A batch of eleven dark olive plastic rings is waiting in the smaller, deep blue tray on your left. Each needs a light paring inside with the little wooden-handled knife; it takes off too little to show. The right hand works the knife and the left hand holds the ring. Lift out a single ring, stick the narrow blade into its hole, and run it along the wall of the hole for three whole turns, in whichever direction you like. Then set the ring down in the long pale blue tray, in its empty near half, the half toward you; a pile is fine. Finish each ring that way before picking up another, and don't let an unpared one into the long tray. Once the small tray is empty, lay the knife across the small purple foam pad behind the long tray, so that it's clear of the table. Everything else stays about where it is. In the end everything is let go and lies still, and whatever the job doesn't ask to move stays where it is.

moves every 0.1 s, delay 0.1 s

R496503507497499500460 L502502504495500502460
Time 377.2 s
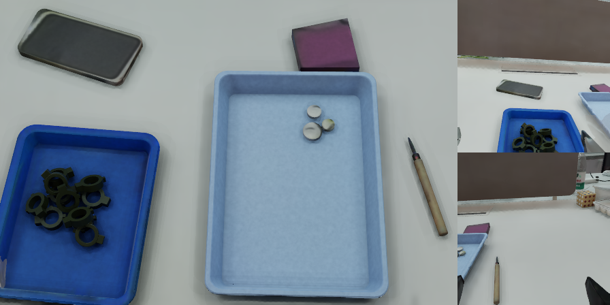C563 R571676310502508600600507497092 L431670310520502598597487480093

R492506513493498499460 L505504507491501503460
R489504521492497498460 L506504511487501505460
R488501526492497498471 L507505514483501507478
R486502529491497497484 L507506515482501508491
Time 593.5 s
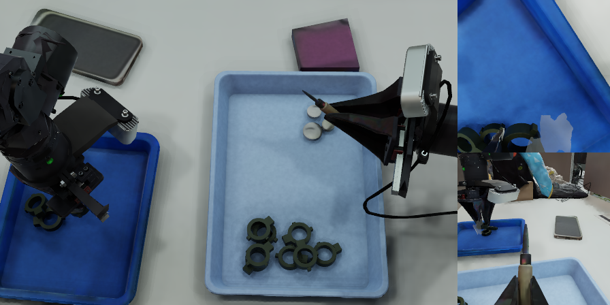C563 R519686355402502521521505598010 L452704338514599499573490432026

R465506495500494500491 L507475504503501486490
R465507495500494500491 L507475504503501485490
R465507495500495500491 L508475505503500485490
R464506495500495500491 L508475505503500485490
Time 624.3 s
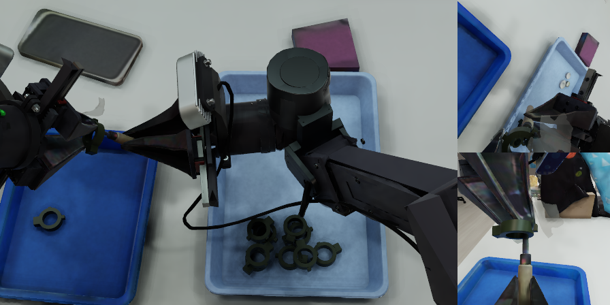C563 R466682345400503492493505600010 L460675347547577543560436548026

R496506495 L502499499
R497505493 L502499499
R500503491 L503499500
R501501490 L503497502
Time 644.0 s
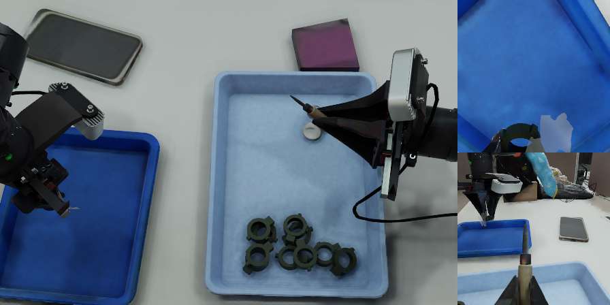C563 R516687354402502519519505598010 L445702339518598500570487430026

R464503495500495499491 L513475503502501486490
R464503495500494499491 L514475503502500485490
R465503495500494500491 L514475504502500485490
R465504494500495500491 L515475504502501485490
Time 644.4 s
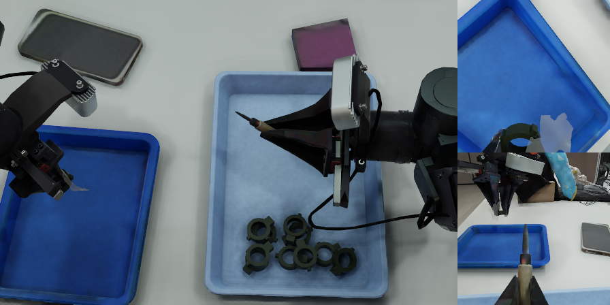C563 R501688350400502509509504599010 L450694340535593502567476429026

R464503494500495500491 L515475504502501485490
R464502495500495500491 L515476504502501486490
R465502495500495500491 L515476504502500486490
R469502496500495500491 L514477503502500486490
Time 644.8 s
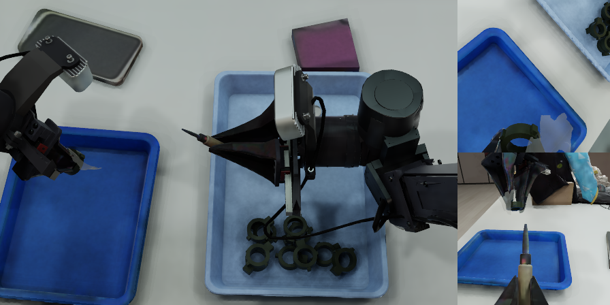C563 R487689347400502501501504600010 L455686342551586504562467429026

R474501497500496500491 L512480503502500488490
R479501498500497500491 L510482503502500490490
R486500499 L508485503502500493490
R489498500 L506487503502500494490
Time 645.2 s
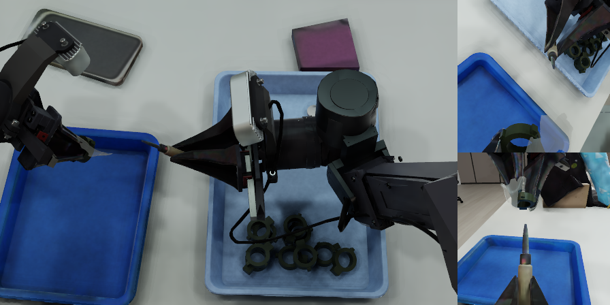C563 R478690344400502494494505600010 L459681343561579505557460428026

R490495501 L506488503502500494490
R490495501 L505488503502500494490
R492495501500500500491 L505489503502500495490
R493494501 L504489502502500495490
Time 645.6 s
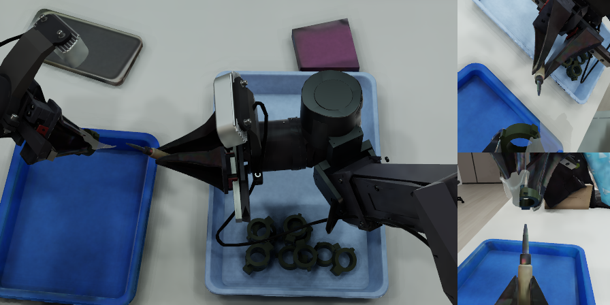C563 R474689344400502494494505600010 L460678344566575506555458428026

R493494501 L504490502501500496490
R492494501 L505490502501500495490
R494494501 L504491501501500496490
R497495502 L503494501501500497490
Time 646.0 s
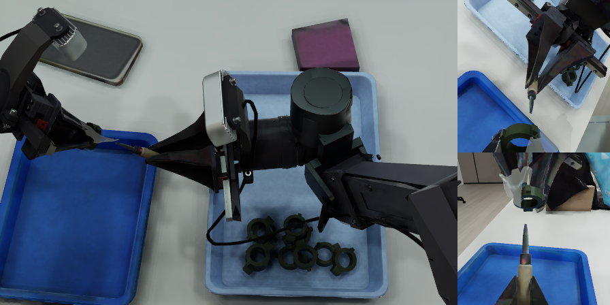C563 R472688343400502493493505600010 L461676344568573506553456428026

R499496502 L502495501
R499496502 L502495501
R499496502 L502495501
R499496502 L501495501
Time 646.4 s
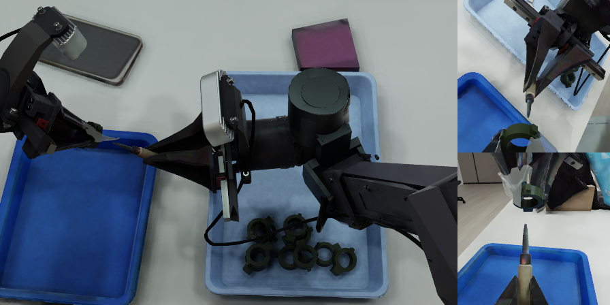C563 R472688343400502493493505600010 L462676345569572507553456428026

R499496502 L501496501
R499497501 L500497501
R500498500 L500497500
hold
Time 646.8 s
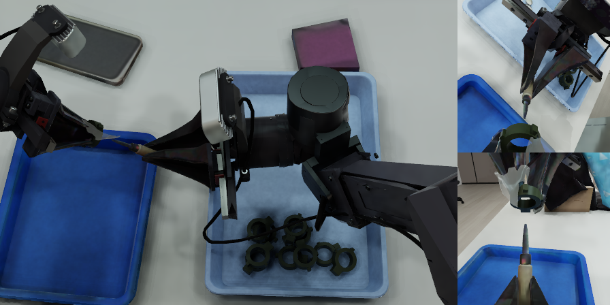C563 R471688344400502494494505600010 L462675345570571507553455428026

hold
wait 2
R497497500
R494493499
R490490499
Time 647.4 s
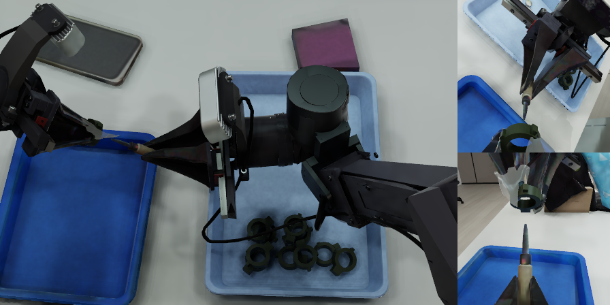C563 R471687344400502494494505600010 L462675345570571507553456428026

R488488499
R487491500
R488494500
R490500501
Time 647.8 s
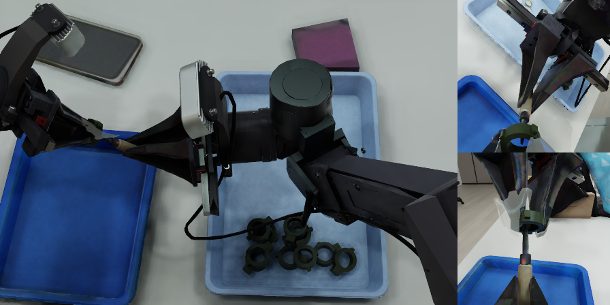C563 R466683343400502494494505600010 L462675345570571507553456428026

R493506501
R497506498
R501505494
R504501493
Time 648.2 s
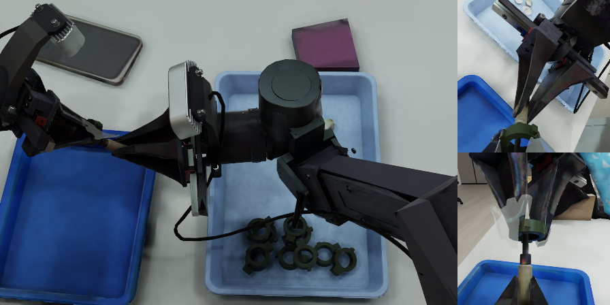C563 R464683343400502494494504600010 L462675345570571507553455428026

R505497493
R506494496
R507492498
R506493501
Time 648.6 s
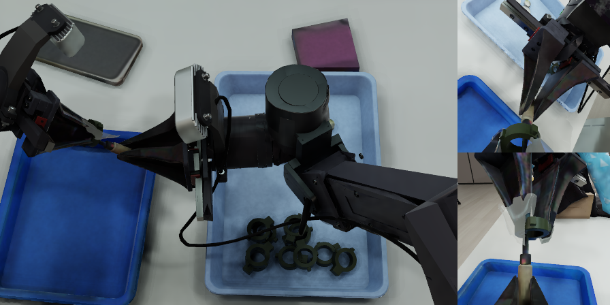C563 R466682342400503496496505600010 L462675344570571507552455428026

R505495504
R503497507 L499502500
R502498509 L499502500
R499502509 L499503500
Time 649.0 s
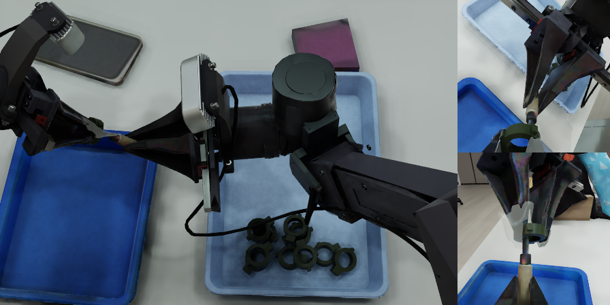C563 R467680343400503494494505600010 L462674345571570508552455427026

R497505509 L499503499
R495508506 L499503499
R494510505 L501501499
R494511502 L501501499
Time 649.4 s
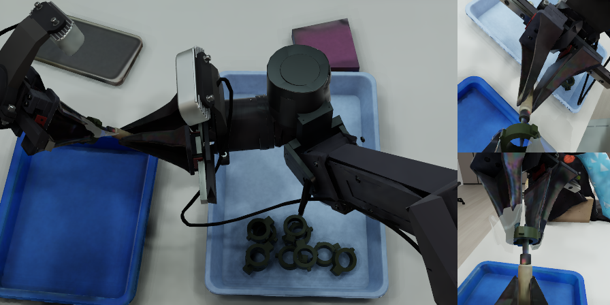C563 R466680345400502493493504600010 L462675345569572508553457427026

R494511499
R495509496
R497508493
R500505492
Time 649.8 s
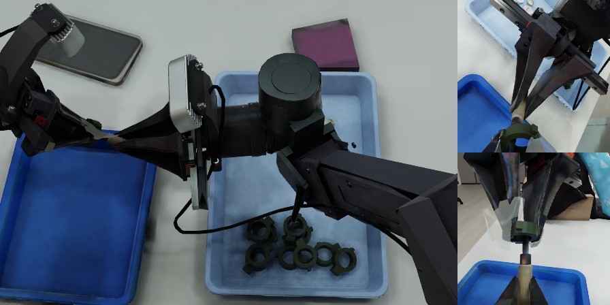C563 R464683344400502494494504600010 L462675345569572507553456428026

R502502491
R503498491 L501497500
R504495492 L501498501
R506493495
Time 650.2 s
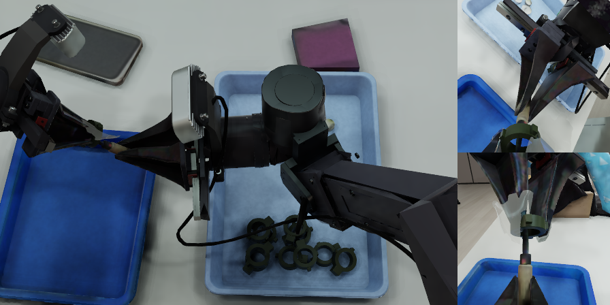C563 R465683342400503496496505600010 L462675345570571507553455428026

R507492498
R506492501
R505495504
R503497506
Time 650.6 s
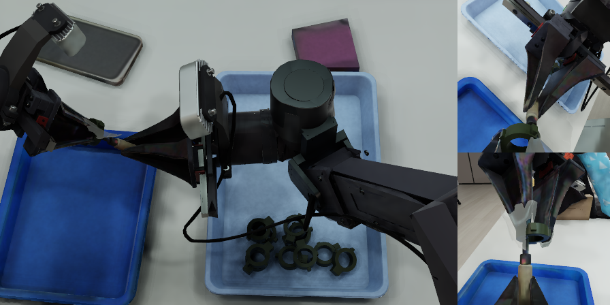C563 R467681342400503495496505600010 L462675345571571507552455428026

R502498508
R499501509 L498502499
R497504509 L498502499
R495507506 L499502499
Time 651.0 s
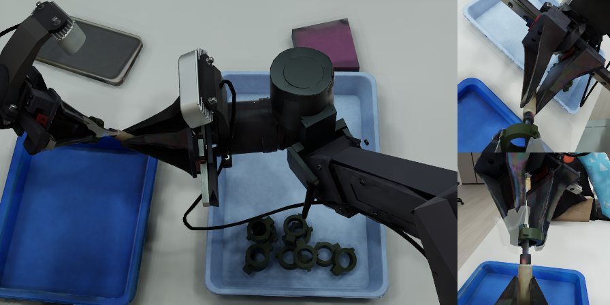C563 R467680344400502493494504600010 L462675345570571508553456427026

R494510505
R494511503 L501500498
R494511499
R495508496 L501499499
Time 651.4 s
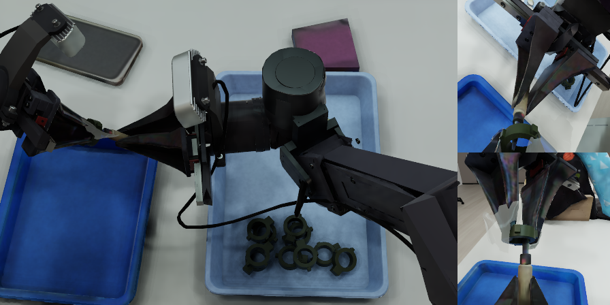C563 R465682345400502493494504600010 L462675345569572507553456428026

R497507493 L501498500
R500505491 L501498500
R502501491 L501498500
R503498492 L501498501
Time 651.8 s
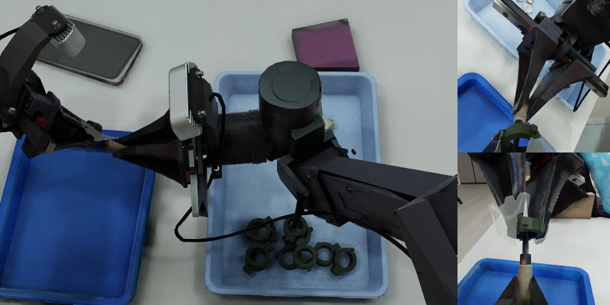C563 R464684343400503495495505600010 L462675344569572507553455428026

R505495493 L501498502
R506493495
R507492498
R506493501
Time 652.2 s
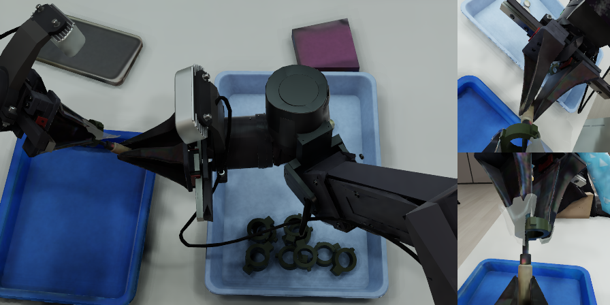C563 R466682342400503496496505600010 L462675345570571507552455428026

R505495504
R503497507 L499502500
R502498508 L499502500
R499502508 L498502499
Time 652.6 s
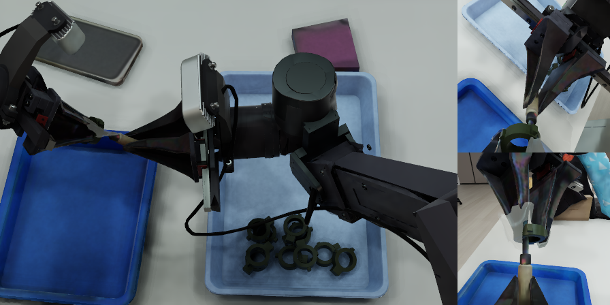C563 R467680343400503494495505600010 L462674345571570508552455427026

R497504509 L498502499
R495507507 L499502498
R494509505
R494511502 L501500498
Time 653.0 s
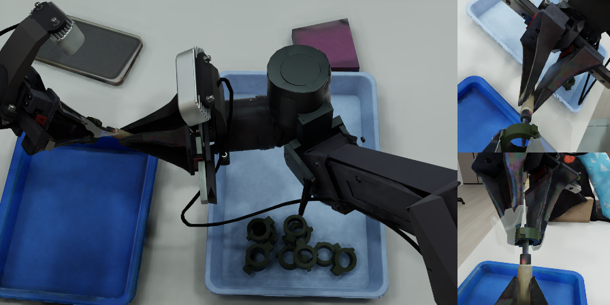C563 R466680345400502493493504600010 L462675345569572508553456427026

R494511499
R495509496 L502499500
R497508493
R500505492
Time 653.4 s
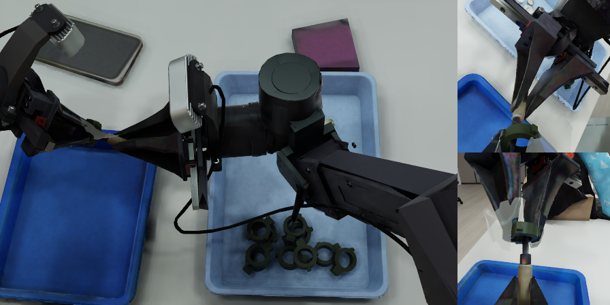C563 R464683344400502494494504600010 L461675345569572507553456428026

R502502491
R503498492
R504495493
R506493495
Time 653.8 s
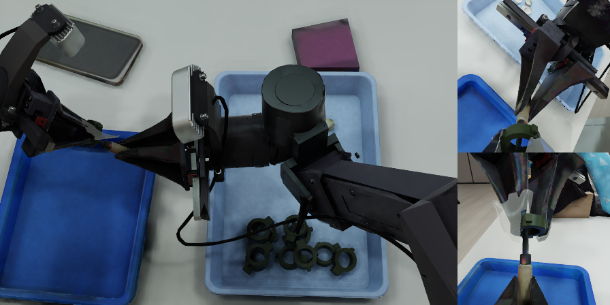C563 R465683342400503496496505600010 L462675345570571507553455428026

R507492497
R507493501
R505495503
R503497506 L498502500
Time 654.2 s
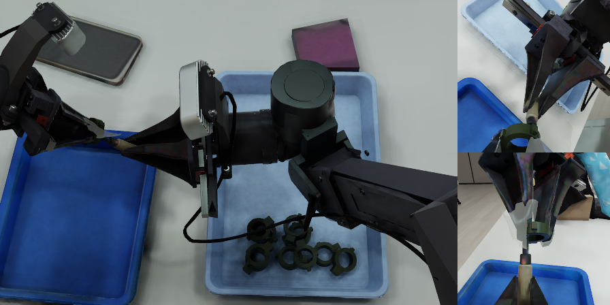C563 R467681342400503495496504600010 L462674345571570507552455427026

R501498507 L498501500
R500499506 L498502499
R501500504 L498502499
R501501503 L498502499
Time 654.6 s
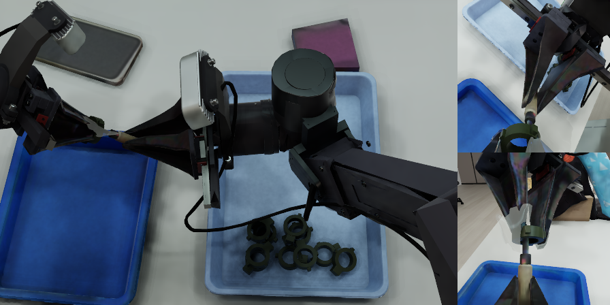C563 R467680344400503494494505600010 L462674345571571508552456427026

R501501502 L498502499
R501501502 L499502499
R501501502 L499502499
R501501502 L499502499
hold
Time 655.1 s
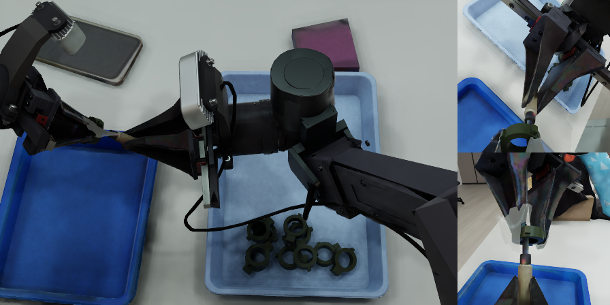C563 R467680344400503493493505600010 L462675345570571507552456427026

hold
R501499502
R501499502
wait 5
R498504499
R495509497
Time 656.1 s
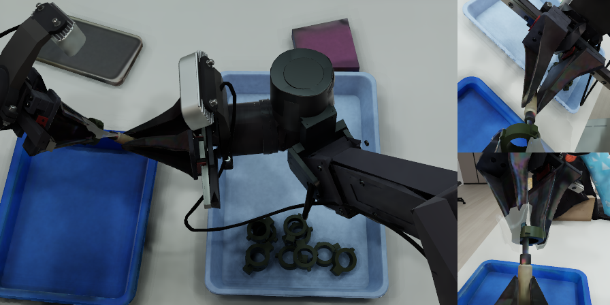C563 R467680344400502493493504600010 L462675345570571507553456427026

R502514498
R508518498
R519519505497501497491 L514501498500498501490
R526519511496502494491 L526505495499495504490
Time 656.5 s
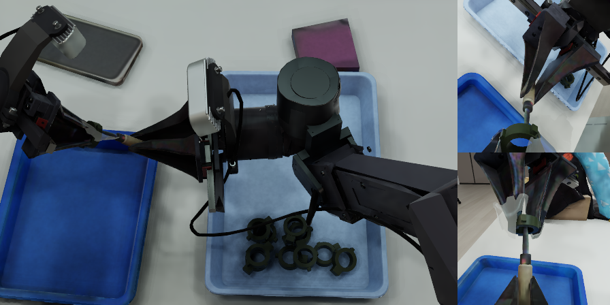C563 R469683345400502495495502600010 L462676344568573507554456429026

R527516515495505492491 L536505494499493505490
R522512513494506490491 L539504495500492505490
R518507512495506490491 L537505496500491505490
R519508514495506490491 L537505496499491505490
